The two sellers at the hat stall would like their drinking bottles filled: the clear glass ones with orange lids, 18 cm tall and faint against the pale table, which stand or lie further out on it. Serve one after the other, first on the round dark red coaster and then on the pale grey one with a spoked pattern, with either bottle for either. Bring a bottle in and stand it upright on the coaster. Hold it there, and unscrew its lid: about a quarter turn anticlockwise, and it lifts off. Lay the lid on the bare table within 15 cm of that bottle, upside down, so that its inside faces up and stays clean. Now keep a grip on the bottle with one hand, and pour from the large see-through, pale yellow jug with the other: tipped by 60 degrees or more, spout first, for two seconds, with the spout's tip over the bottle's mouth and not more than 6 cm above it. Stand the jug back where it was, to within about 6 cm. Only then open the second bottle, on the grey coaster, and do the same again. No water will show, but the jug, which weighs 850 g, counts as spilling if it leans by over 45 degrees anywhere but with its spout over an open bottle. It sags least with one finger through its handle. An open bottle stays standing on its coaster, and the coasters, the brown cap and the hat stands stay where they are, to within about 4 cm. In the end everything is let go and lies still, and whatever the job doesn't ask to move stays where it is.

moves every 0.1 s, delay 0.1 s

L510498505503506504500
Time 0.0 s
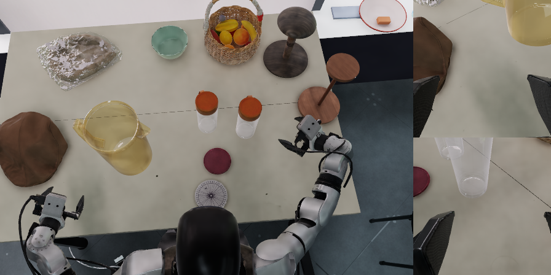C570 R562743342436551557563493577083e569718275 L401740294504554584594527478083e428722219

L520496510506511509500
L536494513509519517500
L545494514511523522500
L554498509510524527500
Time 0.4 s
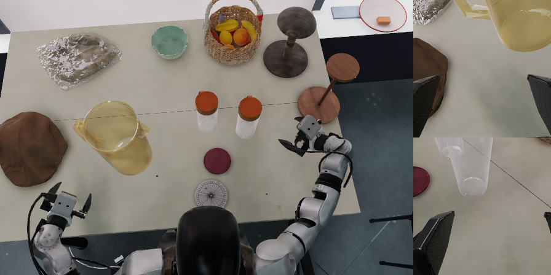C570 R562743342436551557563493577083e569718275 L408739297510549587586540467083e430723218

L559503503509523529500
L565508501508522530500
L568510502508522531500
L568508508510523530500
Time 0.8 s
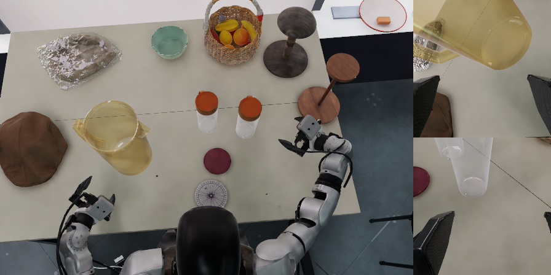C570 R562743342436551557563493577083e569718275 L428741298517545588556568454083e434726214

L566506513511524529500
L563503517512524527500
L561500519513524526500
L558497520514523526500
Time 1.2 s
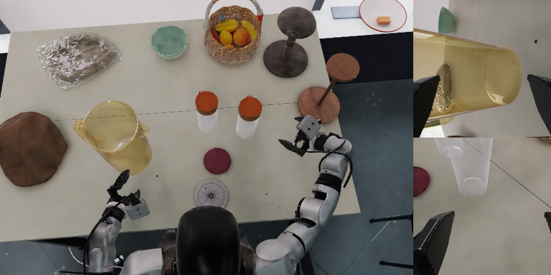C570 R562743342436551557563493577083e569718275 L449742303526541587515587454083e435729217

L555495521514522526500
L551491521514520526500
L548490521514520527500
L543487521514519527500
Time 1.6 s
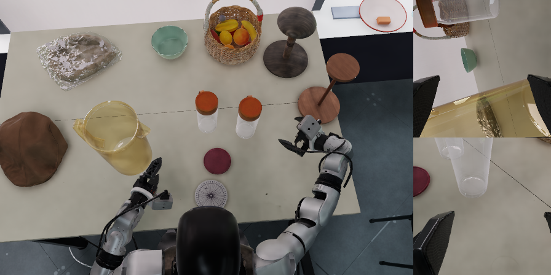C570 R562743342436551557563493577083e569718275 L467738313537535586475593473083e432734232

L540487521513518528500
L535485521513516529500e503496554
L532484522513515530500e505490554
L526485524512514532500
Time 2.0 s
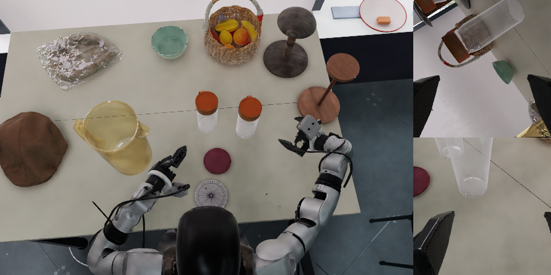C570 R562743342436551557563493577083e569718275 L481730322544533584442581499083e431733251

L523486525511514533500
L519489528510514533500
L517491530509514532500
L514496533508515532500
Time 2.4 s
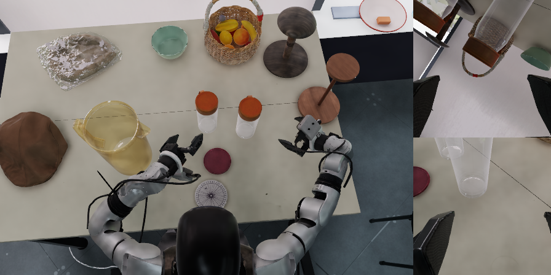C570 R562743342436551557563493577083e569718275 L489723332545537581417551522083e433724270

L512499535508516532500
L508504533508514529500
L506506530507512526500
L504505523506509519500
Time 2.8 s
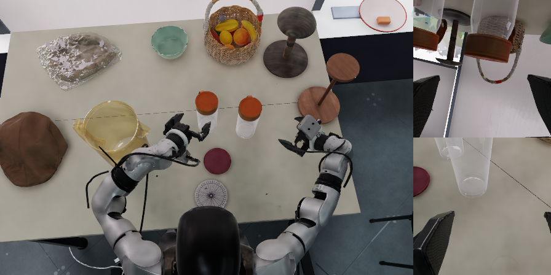C570 R562743342436551557563493577083e569718275 L493721343546545577411517543083e438712281

L503501518505506515500
L502498510503503508500
L502495506503501504500
L502493503
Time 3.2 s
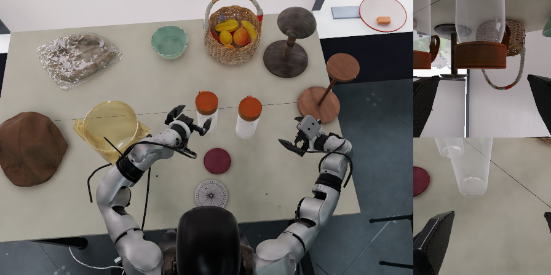C570 R562743342436551557563493577083e569718275 L494724348543550575413502549083e442708284

L504491502
L504491502
L504491502
L502493502
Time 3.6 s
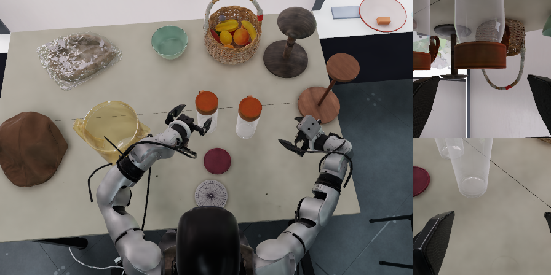C570 R562743342436551557563493577083e569718275 L494724349543550575413500549083e442707285

L501496501
L501498501
L501498500
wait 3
L508507508500496499500
L516514516500492499500
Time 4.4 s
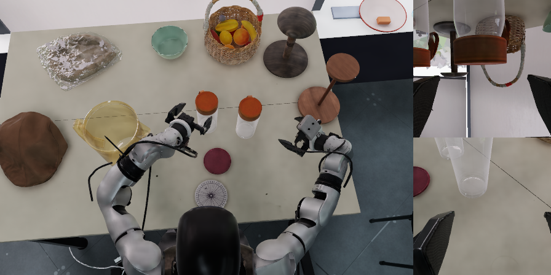C570 R562743342436551557563493577083e569718275 L495723349543549576413500549083e443707285

L515520526500491500500
L508520532500492502500
L504518530500494502500
L503517526500496502500
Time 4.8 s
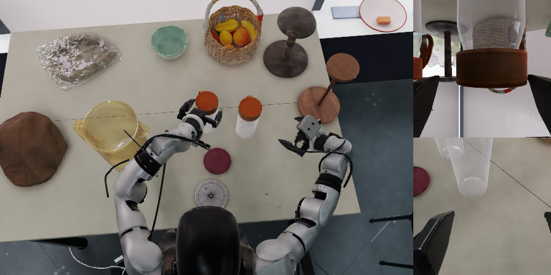C570 R562743342436551557563493577083e569718275 L502728357538549579410501543083e452709289

L500511515500498501460
L497505508501499501460
L498502501500500501460
L499502500500500501460e498495501
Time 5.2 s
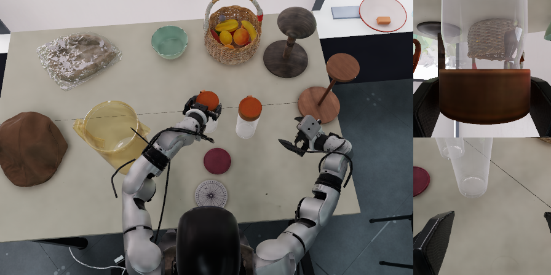C570 R562743342436551557563493577083e569718275 L502731362536549580409501541068e457709290

L498502500500500501460
L499502500
R489503493502496505500 L499495500
R478506487504492509500 L499488500
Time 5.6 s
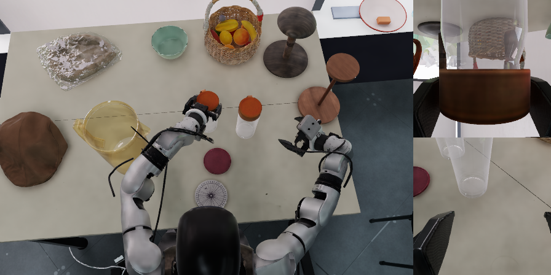C570 R561744342435551557563493577083e569719274 L502731362537549579409501541068e456707290

R462505479506488516500 L503476489500510500490
R453503474507486519500 L507463480501519498490
R448501472509487521500 L514463463502529497490
R449500472510489522500e492528474 L522472447500535496490
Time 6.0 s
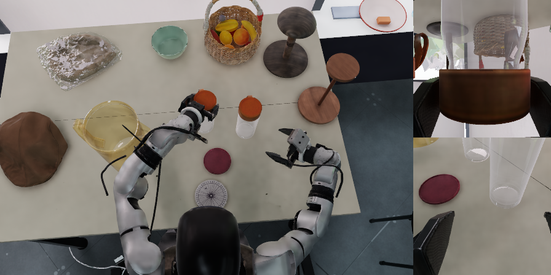C570 R548749333420536548552501585083e568728268 L501725358544550574414499552068e452704289

R448501476512491520500e488526477 L523489440499537498490
R446503478512492518500 L522500438499537499490e476493488
R452504486510495516500 L520511449501533499490e483498491
R463503494509499513500 L516517461502528498490
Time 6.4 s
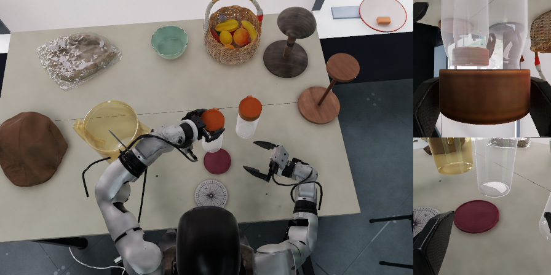C570 R530751324410510542542503591083e563738260 L508723338572551547443503582068e443701286

R480502498505501507500 L513514476502520498490
R493503499502501503500 L507509487503513498490
R499503498 L504501497503506498490
R499503498 L503498499502503498490e500495500
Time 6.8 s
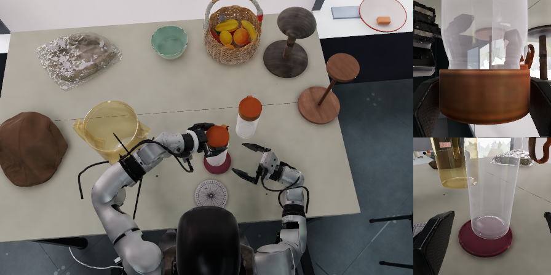C570 R523751323409500542542501591083e558741259 L511729330581551530463502593068e441703285

R498502499 L502495501e500493500
R498502499 L501494501
R499502499 L501494501500500497490
L501493502501500497490
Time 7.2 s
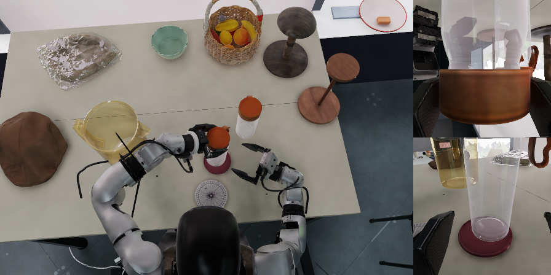C570 R523751323409499542542501591083e558741259 L512730329581551529465501594068e441702285

L501494502
L501496501
L500498500
hold
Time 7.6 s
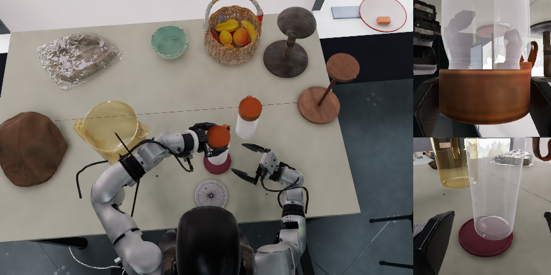C570 R523752323409499542542501591083e558741259 L512729330582549530465501594068e441702285

hold
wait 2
R491507502 L502501497499500501490
R483514504 L504503495
R476515508 L503506495
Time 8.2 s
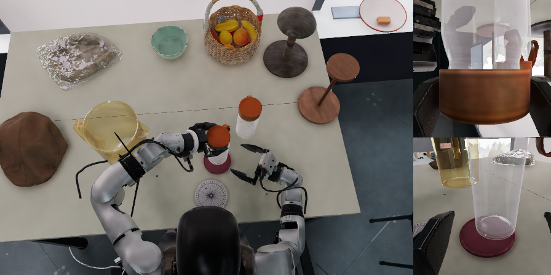C570 R521753323409499542542502591083e557742259 L512728329582549529466501594068e441701285

R475511511 L502509497
R474509512 L501510498e501496501
R474508513 L502509499e501494501
R477506512 L501506499
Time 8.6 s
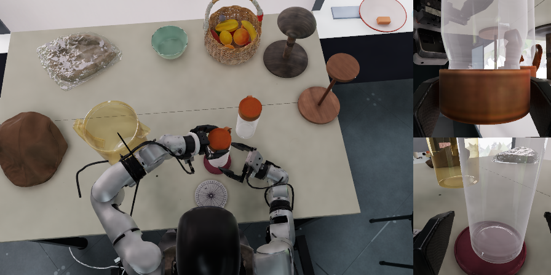C570 R512757327409499542542502591083e551743263 L513730328582550529466501594068e441701285

R481504510 L500505499
R489501505500500499460 L499505499
R495500502500500499460 L499504500
R498498501500499499460 L499504500
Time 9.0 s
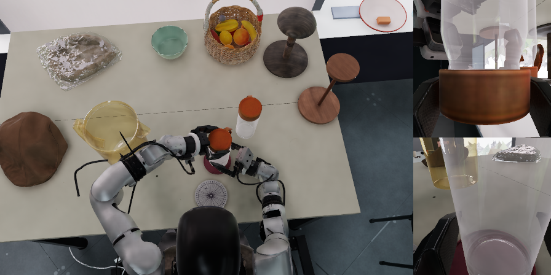C570 R506759329410499543543502590067e547742267 L513731328582549529466501594068e441700285

R498498501500499499460 L499504500
R498498501501499500460 L499504499
R498498501501499500460 L499504499
R499498501 L499504499
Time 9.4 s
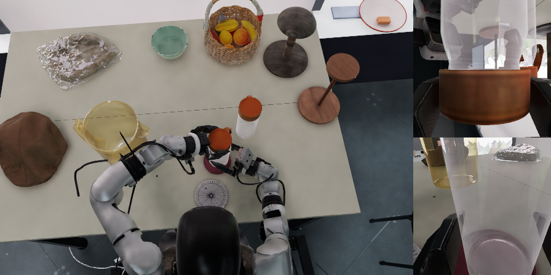C570 R506759329409500542542502591064e547742267 L513731328582549529466501594068e441700285

R499498501 L500504499
R498498501 L500503499
R499498501 L500503499
R499498501 L500503499
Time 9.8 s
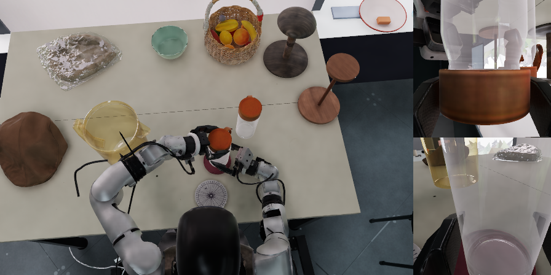C570 R506759329409500542542502591064e547742267 L513731328582549529466501594068e441700285

R499498501 L500503499
R499498501 L500503499
R499498501 L500503499
R499498501500506500490 L499503500499493502490
R499498502500512500490 L499502500499487502490
R499498503501517500490 L498503501499480501490
R499498502500519500490 L497503500498477501490
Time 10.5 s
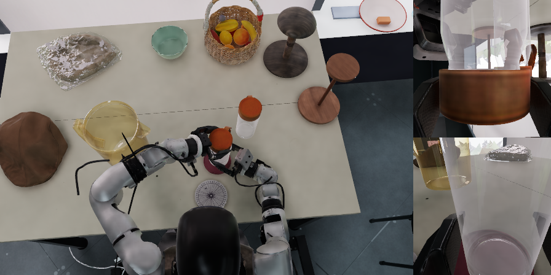C570 R507758330414500551551502586064e547744263 L514730329579549538457500590068e441700285

R500498502500521500490 L497503500498475501490
R500498502500521500490 L497502499498476501490
R501499502501521499490 L497502498498476500490
R501499502500521499490 L497502498498476500490
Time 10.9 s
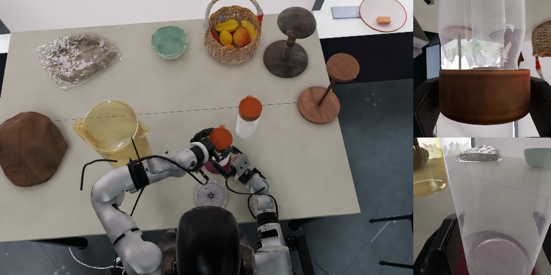C570 R507758331430500571571502570063e545747253 L513730330563549560431499573068e442702285

R501499501500520499490 L498502499498478500490
R502499501500518500490 L498502499498480500490
R501499500500511499490 L498500498498488500490
R500500500500505499490 L499499498499495500490
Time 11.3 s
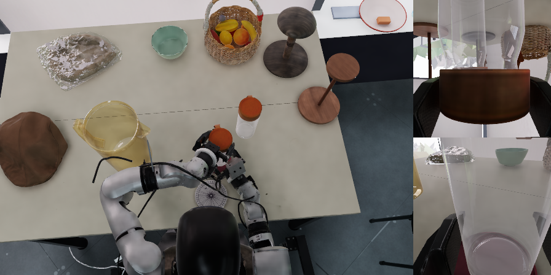C570 R508758331448501585585502552063e540749247 L512730331544549575414499552068e446705287

L500496497
L501493498
L503493497
L502496498
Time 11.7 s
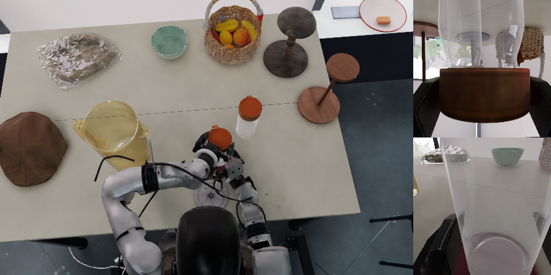C570 R508758331450501587587501550063e539749247 L511729331542550576413499549068e446705287

L501498499
L502498499
L502498499
L501498499
